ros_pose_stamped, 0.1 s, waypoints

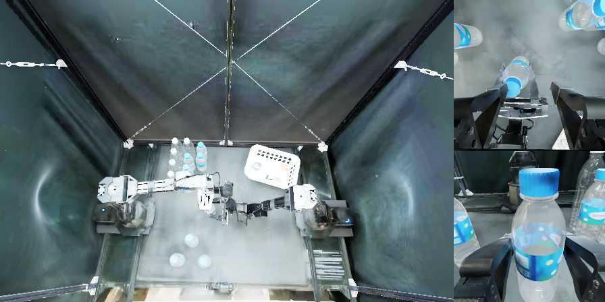R 17 93 115, 3 100 -3, 100 -3 1, 49. L 47 91 215, -1 0 -100, 100 1 -1, 57. Camera -230 13 1252, 45 -1 -90, 1 -100 2
right_pose: {position: {x: 0.0174, y: 0.0925, z: 0.1152}, orientation: {x: -0.513, y: -0.502, z: -0.501, w: 0.484}}
right_gripper: {position: 0.0491}
left_pose: {position: {x: 0.0466, y: 0.0915, z: 0.2150}, orientation: {x: -0.703, y: -0.712, z: 0.003, w: 0.004}}
left_gripper: {position: 0.0572}

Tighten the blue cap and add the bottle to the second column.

right_pose: {position: {x: 0.0311, y: 0.0975, z: 0.1206}, orientation: {x: -0.516, y: -0.490, z: -0.512, w: 0.481}}
right_gripper: {position: 0.0283}
left_pose: {position: {x: 0.0371, y: 0.0888, z: 0.2072}, orientation: {x: -0.705, y: -0.710, z: 0.000, w: 0.002}}
left_gripper: {position: 0.0576}
